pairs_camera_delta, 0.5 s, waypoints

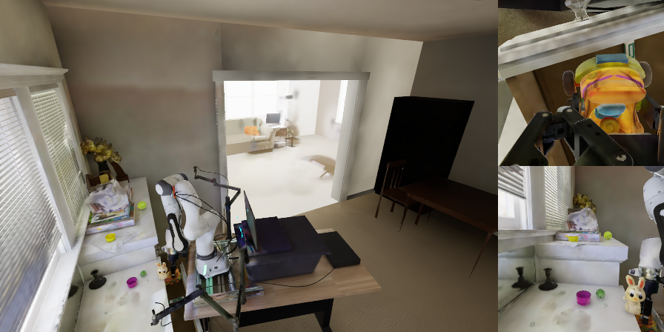R -526 763 1627, 0 99 13, 21 13 -97, 67. Camera 1011, 0 -93 -37

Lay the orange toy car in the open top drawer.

position x=-2 y=+54 z=+3 rotation rx=-0.5 ry=-2.2 rz=-0.8 grip=-40
